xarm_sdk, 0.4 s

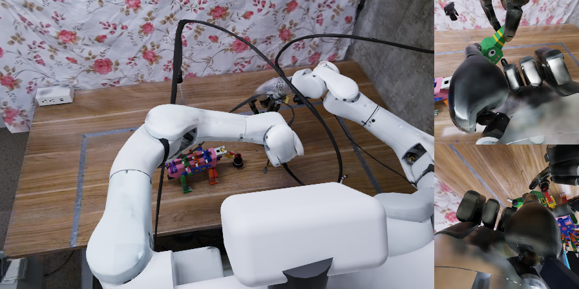R 585 -142 211, -12 12 -99, -95 -31 8, 21, tips 2 -156 237, 3 -187 239, 9 -149 145, 31 -152 139, 49 -153 126. L 554 -122 186, 95 30 -8, 15 -66 -73, 56, tips -38 139 229, -37 206 226, -17 158 128, 3 162 122, 21 171 111. Camera -174 120 1060, 61 -9 -78, -15 -99 0
right.set_servo_cartesian([584.5, -142.4, 211.0, 175.6, 8.8, -72.6])
right.set_gripper_position(191)
right.move_thumb(2.4, -155.8, 237.1)
right.move_index(2.9, -186.5, 238.5)
right.move_middle(9.1, -149.4, 144.8)
right.move_ring(30.7, -152.3, 138.6)
right.move_little(49.4, -152.8, 126.1)
left.set_servo_cartesian([553.7, -121.8, 186.5, -96.0, -42.4, -68.5])
left.set_gripper_position(504)
left.move_thumb(-38.2, 138.9, 229.0)
left.move_index(-37.2, 205.9, 226.3)
left.move_middle(-17.0, 158.5, 127.7)
left.move_ring(3.2, 162.2, 121.9)
left.move_little(20.6, 171.1, 110.9)

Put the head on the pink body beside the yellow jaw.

right.set_servo_cartesian([577.2, -141.2, 196.6, 176.8, 18.0, -74.8])
right.set_gripper_position(0)
left.set_servo_cartesian([513.2, -122.3, 181.2, -98.2, -43.7, -66.9])
left.set_gripper_position(501)
left.move_thumb(-38.2, 139.0, 229.0)
left.move_index(-37.2, 205.7, 226.3)
left.move_ring(3.2, 162.1, 122.0)
